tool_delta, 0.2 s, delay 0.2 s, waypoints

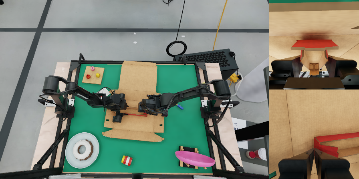R 84 981 271, -30 95 3, -95 -30 10, 0. L -56 998 287, 70 71 -7, 10 -1 99, 45. Camera 1012, -1 91 40, 100 1 0

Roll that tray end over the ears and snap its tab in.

R500497495505500500502 L499500500501500500495
